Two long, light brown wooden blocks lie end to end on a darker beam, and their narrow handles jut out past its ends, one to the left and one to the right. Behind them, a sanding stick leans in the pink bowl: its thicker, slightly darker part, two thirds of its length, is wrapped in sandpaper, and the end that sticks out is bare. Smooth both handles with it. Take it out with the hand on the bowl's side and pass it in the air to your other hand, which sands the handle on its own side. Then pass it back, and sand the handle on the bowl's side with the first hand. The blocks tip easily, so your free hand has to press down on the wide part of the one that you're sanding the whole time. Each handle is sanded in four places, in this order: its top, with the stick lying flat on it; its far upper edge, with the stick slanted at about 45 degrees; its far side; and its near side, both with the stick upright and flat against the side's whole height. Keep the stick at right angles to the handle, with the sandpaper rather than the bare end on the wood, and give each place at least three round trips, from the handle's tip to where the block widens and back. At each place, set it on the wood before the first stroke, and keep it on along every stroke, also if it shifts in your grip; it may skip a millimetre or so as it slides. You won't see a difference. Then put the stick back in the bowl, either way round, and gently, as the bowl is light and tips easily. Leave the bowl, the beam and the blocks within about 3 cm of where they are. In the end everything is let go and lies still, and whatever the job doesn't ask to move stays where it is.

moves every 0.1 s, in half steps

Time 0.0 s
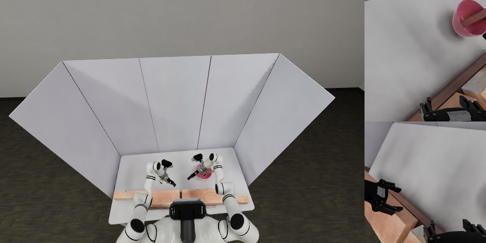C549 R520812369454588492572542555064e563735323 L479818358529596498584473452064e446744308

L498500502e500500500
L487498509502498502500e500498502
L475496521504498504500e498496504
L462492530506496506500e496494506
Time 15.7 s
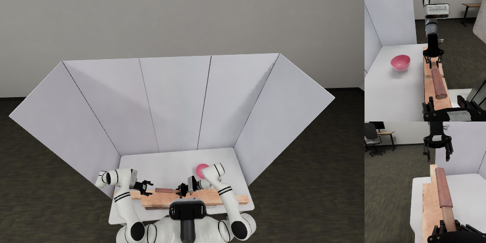C549 R491794336422562498497500600023e545691332 L449776334575566502504498400055e421684321

L516514503486496499500
L514512501490498499500
L514512499490500499500
L514514499486498499500
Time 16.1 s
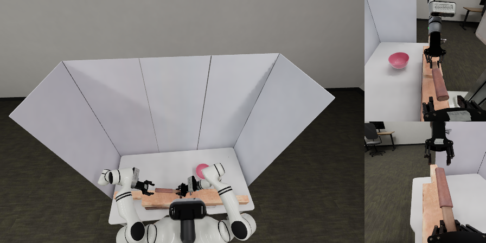C549 R491794336422562498497500600023e545691332 L451778335576565498506490401055e422686322

L516514499488498499500
L514512499490498499500
L514512501490498499500
L514512499490498499500
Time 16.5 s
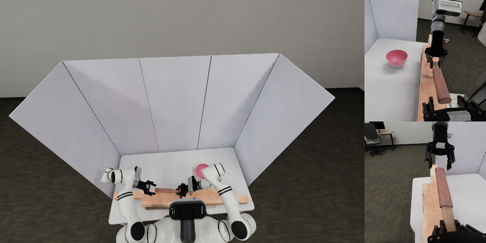C549 R491794336422562498497500600023e545691332 L454780335576565495508482402055e424689323

L512510499490498499500
L510508499492498500500
L510508499494500500500
L510508499494500500500
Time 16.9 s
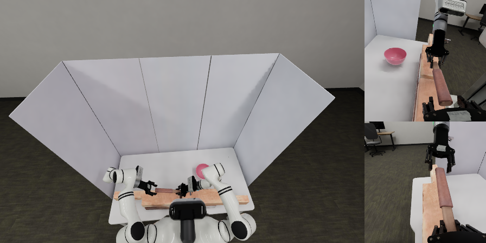C549 R491794336422562498497500600023e545691332 L455782335576565492509477403055e425691324

L510508499
L508506498496498500500
L506506498
L506506498496500500500
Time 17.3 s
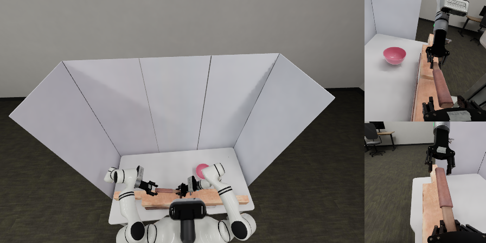C549 R491794336422562498497500600023e545691332 L457782335576564491510475404055e426692324

L506506500
L506506498
L506506498
L506506498
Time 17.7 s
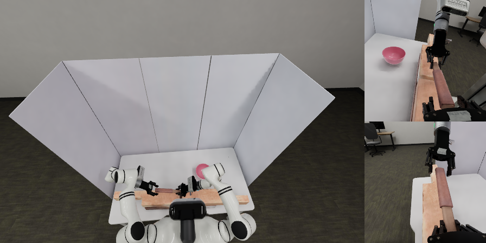C549 R491794336422562498497500600023e545691332 L457783335576564491509474404055e426693325

L506506498
L506504500
L506504500
L506506500
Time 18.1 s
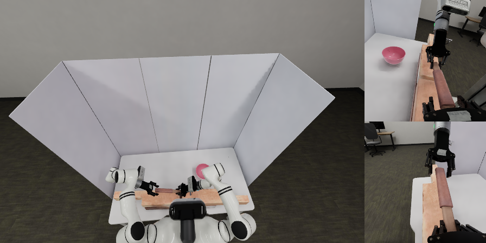C549 R491794336422562498497500600023e545691332 L458784335576564491510474404055e426693325

L506506500
L506504500
L506504498
L504504500
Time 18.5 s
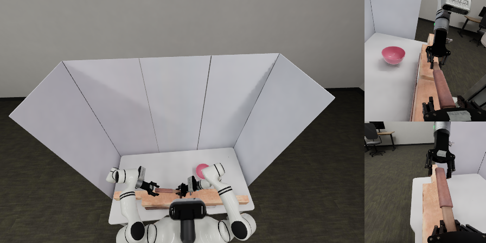C549 R491794336422562498497500600023e545691332 L459784334576564490510474404055e427693325

L504504500500500500460
L502502500500500500460
L502502498500500500460
L502502500500500500472
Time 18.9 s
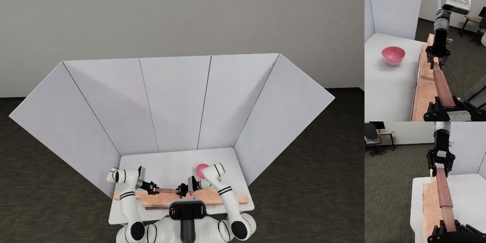C549 R491794336422562498497500600023e545691332 L459784334576564491510474404029e427693325

L500502500500500500472
L500502500500500500472
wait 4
R500500500500500500528
R500500500500500500528
R500500500500500500523
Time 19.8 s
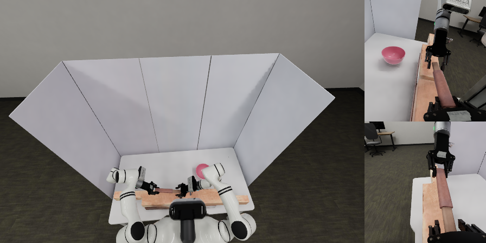C549 R491794336422562498497500600045e545691332 L459785334576564491510474404029e427693325

R502502500500500500506
L490494499
L480490499
L472488498
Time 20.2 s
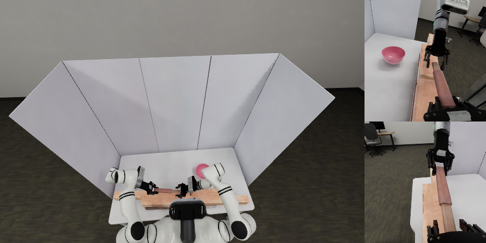C549 R491794336422562498497500600050e545691332 L457784334576564490509475404029e426694325

L472488500
R506510500 L472488500
R510522501500500496500 L472488498
R506528498 L472488498
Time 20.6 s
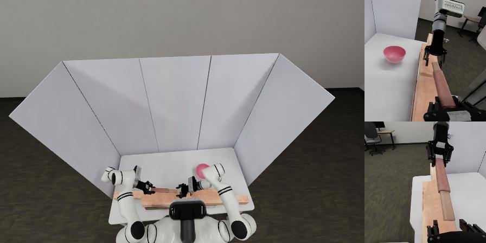C549 R492796336423563498497500600050e545693332 L452782334576564490509475404029e422694323

R500528500 L472488498
R496528500500500496500 L472488498
R490526499 L472488498
R484524499498500498484 L474488499
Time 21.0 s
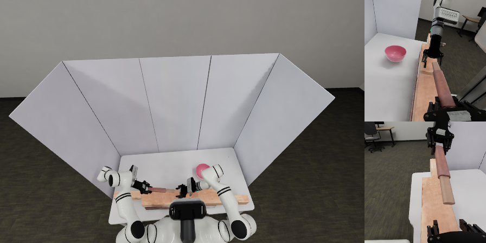C549 R491802336424565498497499600047e544696331 L446780334576564491509475404030e419695321

R482524501498500496484 L472488498
R482522499500500496473 L472488498
R480520499500500498481 L472488498
R480520499500500498472 L484492499
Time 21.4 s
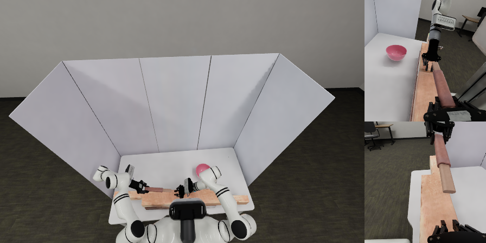C549 R488806337425566498497500600014e541699330 L441778334576564490509475404030e416696320

R480518501500500496480 L494496500
R488512499500500498493
R486510499
R486514499498500498500
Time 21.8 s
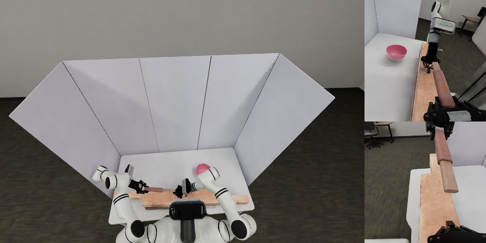C549 R485809337426568498497500600000e539701329 L441778334576564491509474404030e415696319

R486514499
R488512497
R488510497500500498500
R490512499
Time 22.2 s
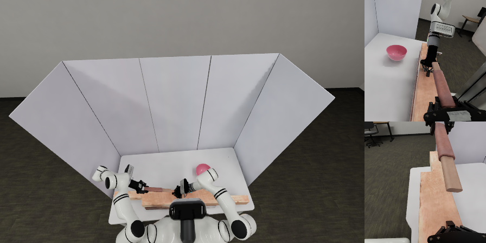C549 R483811337427569498497500600000e538703329 L441777334576564491510474404030e415696319

R490508499
R492510500
R494510500500500498500
R494510498
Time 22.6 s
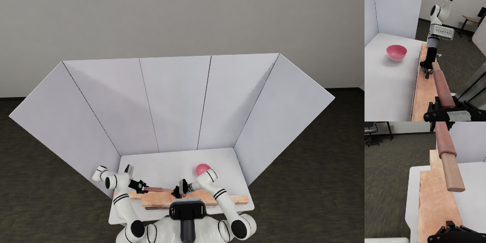C549 R481813337428569498497500600000e537704328 L441777334576564491510474404030e415696319

R494506498
R494506500
R496508500
R496506500
